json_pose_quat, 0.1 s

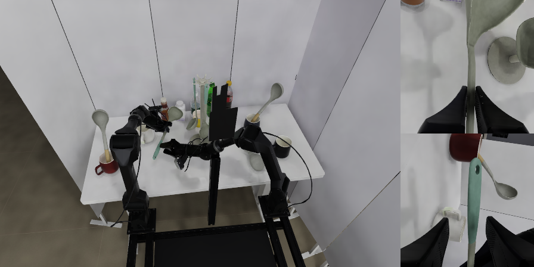R 279 188 114, 37 91 -20, -7 24 97, 43. L 391 172 130, 30 -47 -83, -36 -86 36, 9. Camera -544 105 1044, 69 -8 -71, -12 -99 0
{"right": {"position": [0.279, 0.188, 0.114], "rotation": [0.171, 0.090, 0.769, 0.609], "gripper": 0.043}, "left": {"position": [0.391, 0.172, 0.130], "rotation": [0.220, 0.945, -0.145, 0.193], "gripper": 0.009}}

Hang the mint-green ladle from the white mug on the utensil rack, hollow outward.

{"right": {"position": [0.283, 0.215, 0.117], "rotation": [0.167, 0.091, 0.752, 0.631]}, "left": {"gripper": 0.000}}
